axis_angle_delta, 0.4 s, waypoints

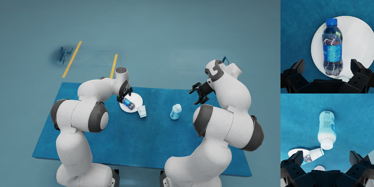R 489 -371 252, -11 58 -81, -98 -18 1, 85. L 562 113 127, -1 0 -100, 74 -67 -1, 85. Camera -84 -15 1134, 57 1 -82, 1 -100 -1

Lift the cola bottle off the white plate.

right position: 0.0 0.0 0.0
left position: 0.8 -1.5 -0.1; rotation: 0.20 -0.27 0.94 2.5; gripper: 8.5
